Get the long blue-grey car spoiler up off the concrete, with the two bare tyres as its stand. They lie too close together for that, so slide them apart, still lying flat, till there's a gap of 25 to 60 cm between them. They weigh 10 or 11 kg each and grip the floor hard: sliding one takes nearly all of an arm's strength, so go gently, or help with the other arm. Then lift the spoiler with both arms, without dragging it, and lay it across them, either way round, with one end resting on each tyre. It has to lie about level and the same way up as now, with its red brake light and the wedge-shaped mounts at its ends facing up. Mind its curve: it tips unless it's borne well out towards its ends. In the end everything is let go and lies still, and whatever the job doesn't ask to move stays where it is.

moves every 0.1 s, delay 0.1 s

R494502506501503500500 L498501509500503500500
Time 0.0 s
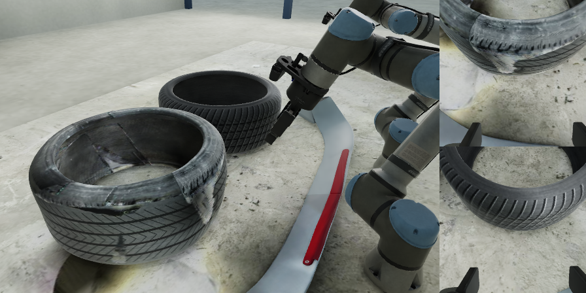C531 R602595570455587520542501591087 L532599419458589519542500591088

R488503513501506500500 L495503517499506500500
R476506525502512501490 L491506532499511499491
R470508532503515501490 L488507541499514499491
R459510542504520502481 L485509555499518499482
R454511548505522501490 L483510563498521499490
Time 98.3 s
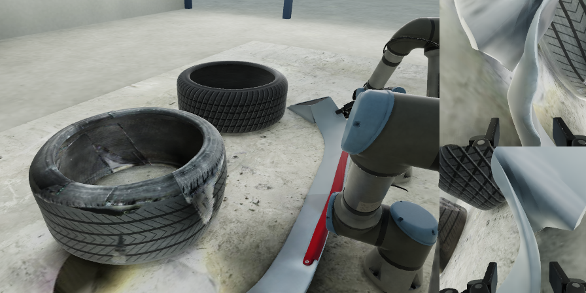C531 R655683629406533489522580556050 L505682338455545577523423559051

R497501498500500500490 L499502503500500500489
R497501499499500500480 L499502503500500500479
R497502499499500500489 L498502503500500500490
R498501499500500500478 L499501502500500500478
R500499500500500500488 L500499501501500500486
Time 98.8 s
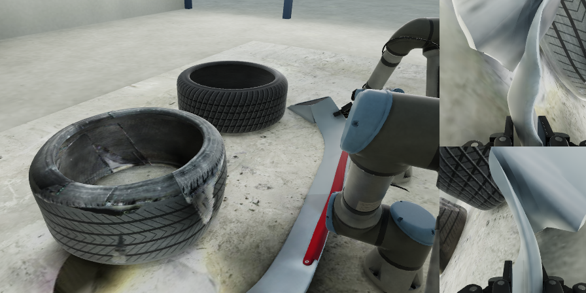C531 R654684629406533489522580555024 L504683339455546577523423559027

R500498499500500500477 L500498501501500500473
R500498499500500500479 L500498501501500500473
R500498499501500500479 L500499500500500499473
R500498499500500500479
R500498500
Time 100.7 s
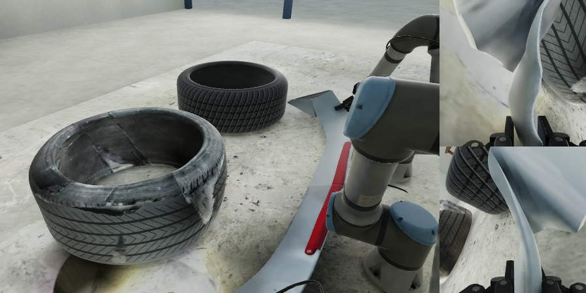C531 R654672629406533489522581555021 L504670339454545576523423560027

R500450500500500502490 L503443501
R500446499 L502438501500500502490
R501447499500500502490 L502438500
R500500500500500500490 L500500500500500500490
R500500500 L500500500500500500490
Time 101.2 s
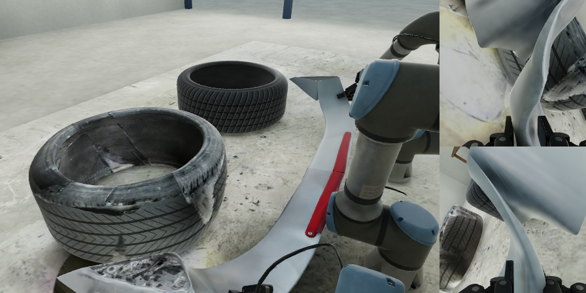C531 R654654629405530489520581555023 L505644339453544577526424559027

R501511499499500499477 L499515499
R499489505501500500480 L501486496500501500475
R499488504502500501480 L501489496500500501476
R499494504502500501480 L500508496500500500476
R500505501 L499508497
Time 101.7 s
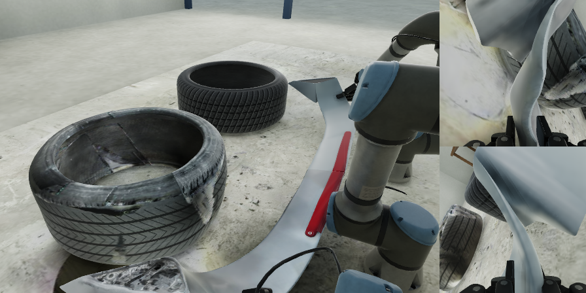C531 R653659630406531488520582554020 L504649339454544577525423559024

R497502498 L505503500
R497504497 L504507500
R497504497 L505505499
R499503503 L504504496
R499501508 L505501488
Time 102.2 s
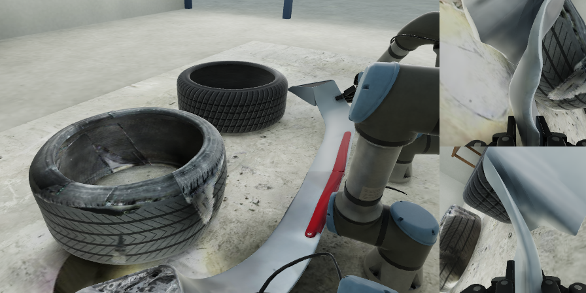C531 R652661630405531489520581555019 L505652338453543577526423559023

R500500509 L505500487
R500498507 L501501489
R500497503 L499499492
R501495504 L501499491
R500494503 L500497491
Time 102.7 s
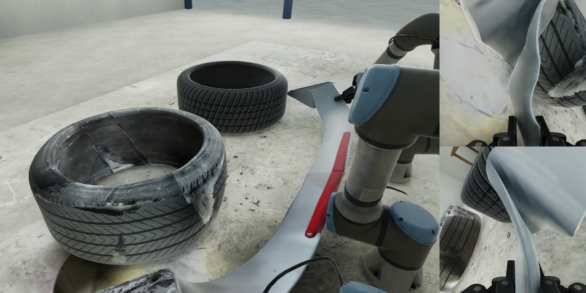C531 R652662631406531488520582554019 L506653337454543577525423558022

R501496503 L499498494
R501494503 L499496494
R501495503 L499498495
R501495503 L499498495
R501495503 L497497496
R501494503 L496497497
R501492504501501500490 L494495500
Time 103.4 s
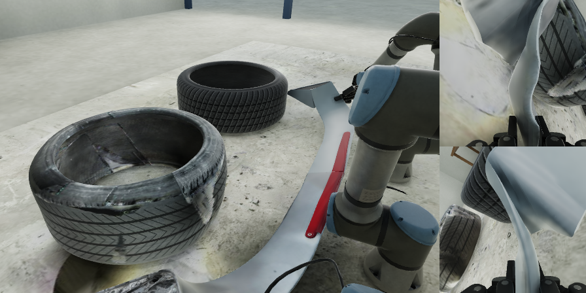C531 R652662631406531488520582554019 L506653337454544578525423558021

R501491505 L492494503
R502489506501502500490 L488491507499501501490
R502488506 L486490509
R502483507502503500490 L484484512
R502480508502502501490 L483481513499501501490
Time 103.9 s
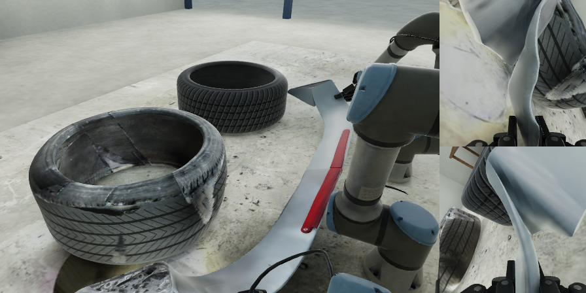C531 R652659633406531489521582553019 L502650340455544578526423558021

R502472507 L485471511
R502467506501501501490 L489465509
R501458504 L495455504
R501454504 L497450503499500502490
R500451503501501501490 L499447501
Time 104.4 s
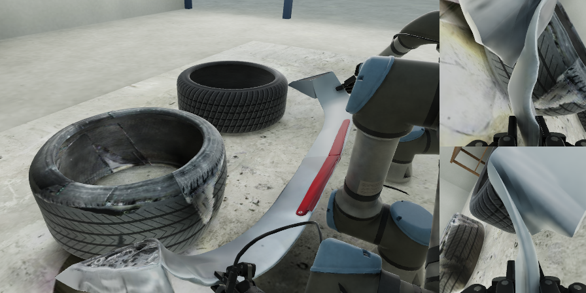C531 R653647635405531491522582553019 L498637345456544578527423558021

R501452503 L499448502
R500452503 L499448502
R500452504501500502490 L498448503
R494452509 L496448507499500502490
R490454513 L493449511
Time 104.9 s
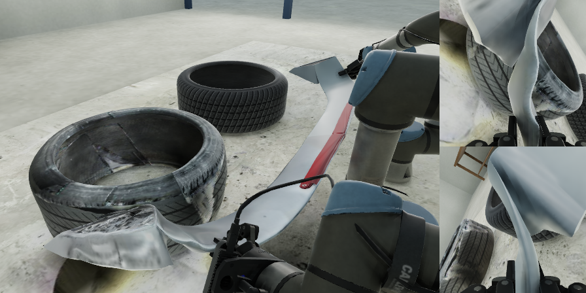C531 R653627636405530491521582553019 L497614346456544578528424559021

R482459521 L488455516
R477463525500499501490 L485461520500499501490
R471472532 L482472525500498501490
R468480534 L481478527
R466489536501499500490 L479487528499498501490
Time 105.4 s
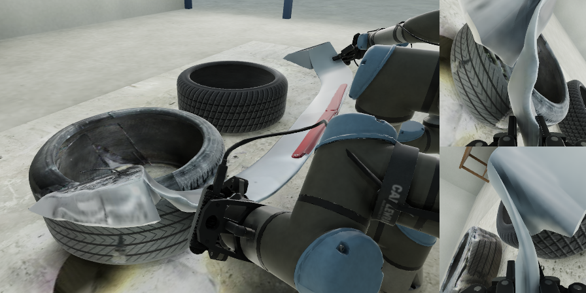C531 R643612647405529490519583553019 L492598355454543578528424559021

R466492536 L479492527
R466495536501498501490 L479496527499498501490
R466497536 L479497527
R465496536 L479497527500498501490
R466497536500499500490 L479497527
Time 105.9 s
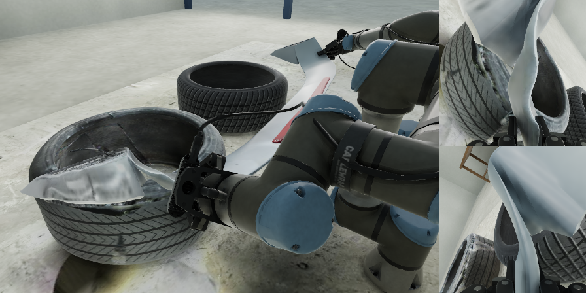C531 R626610664405528488518583553019 L482596369453544576527425560021

R466497536 L479497527500498501490
R466498537501498500490 L478498528
R466498536 L478497528499498501490
R466497537501498501490 L478497528500498501490
R467497536 L479497527
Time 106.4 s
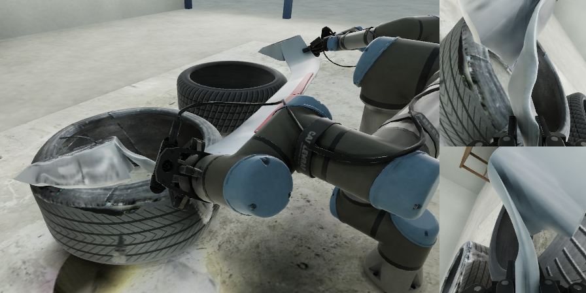C531 R612610679405529486517583554019 L473596380451544575526425561021

R466497537501498500490 L479497527500498501490
R466498536 L479497527
R466498536 L479498527500498501490
R470501533500499500490 L480499525
R472502531 L481503523
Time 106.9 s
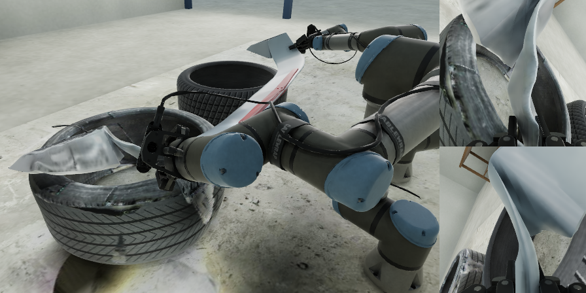C531 R595610696406529484516582554019 L463596394449543574524425561021

R478509524 L485509517500499501490
R482514520 L488514513
R490517513 L492517507
R494517509 L494517504
R499515504 L497514501
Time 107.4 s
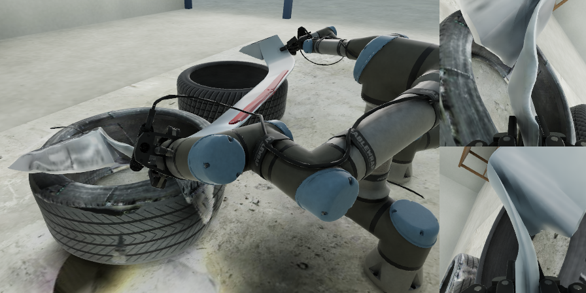C531 R587616704406529483515583554018 L459602400448543574524425561021

R501513503 L498512499
R502509502 L499508498
R502506502 L499506498
R502503501 L499502498
R502501501 L499500498
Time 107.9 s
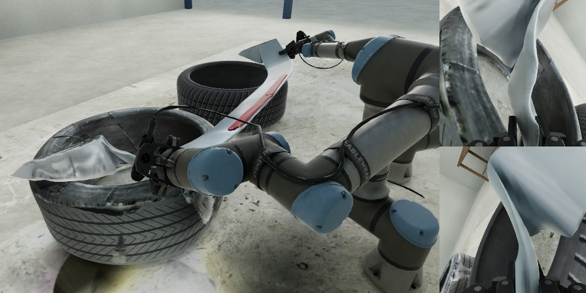C531 R587621704406529483515583554018 L459607401448543574524424561021

R503499501 L499498498
R502498501 L499498498
R502498501 L499498498
R502497501 L499498498
R502498501 L499498498
R502498501 L499498498
R502500501501499501490 L499499498
R502503501 L499500498
R502506501 L499503498499499502490
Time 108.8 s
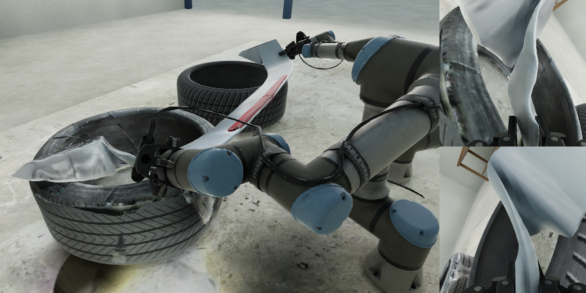C531 R587622704406529483515583554018 L459607401448543574524425561021

R502508501501501502490 L499505499
R501510501 L499505499
R501510501 L499503499500500502490
R501508501500500501490 L500504499
R501509501 L500505499
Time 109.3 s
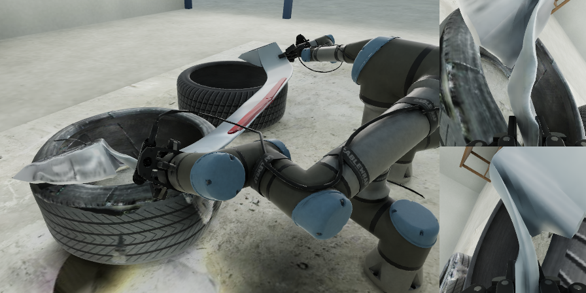C531 R586625704405527483513582555019 L458609401447542573525425561022

R500500500 L500500500
R500500500 L500500500
R500500500 L504497499
R501499499 L505497499
R501498499 L503497498
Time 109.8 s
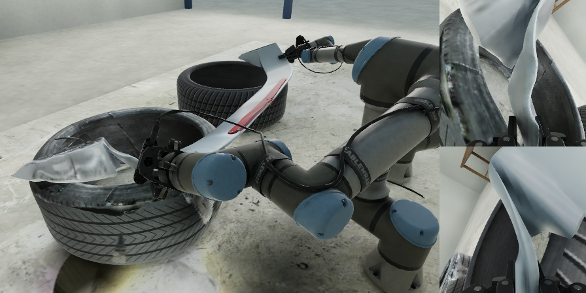C531 R586626704405526483513583554018 L459609401447542573525425562021

R501498499 L500497499
R501496501 L500497500
R501495501 L500497500
R501496501501500501514 L500498500500500501514
R501498500 L499498499
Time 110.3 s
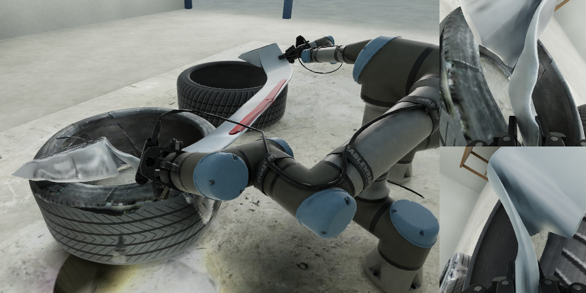C531 R587627705405527483514583554018 L460608401447542573525425561021

R501497500501500501513 L500498499500500501513
R502500500500500500506 L501500498500500500505
R502499500500500500515 L501501498500500500514
R503498501500500500515 L501500499500500500514
R503497501500500500529 L501499498500500500529
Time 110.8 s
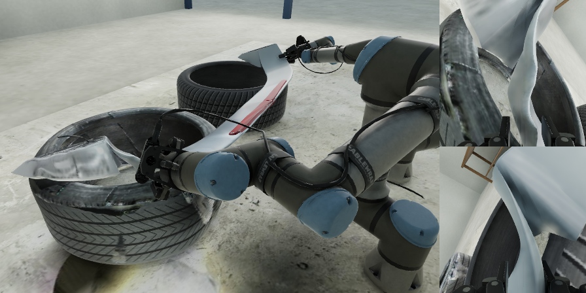C531 R587627705405526483513583555039 L460608400446542573526426561041

R504496501500500500518 L502498497500500500516
R509495501500500500514 L505496493500500500514
R514494502 L507494490
R522491504 L512490484
R527490505 L515488479
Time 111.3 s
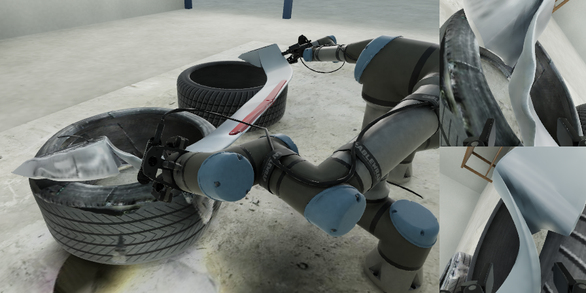C531 R590626705405526483513583554063 L462606398447542573526425561064

R534485506 L519482474
R538483506 L521479471
R539475507 L521471470
R538469506 L521466470
R532461505 L518459475
